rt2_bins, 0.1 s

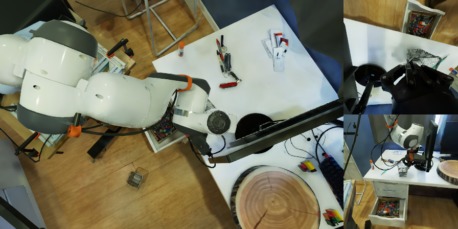R 543 273 95, -6 19 -98, -97 20 10, 6. Camera 526 42 1038, -13 16 -98, 78 63 0

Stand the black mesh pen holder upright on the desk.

0 128 128 128 128 128 128 255
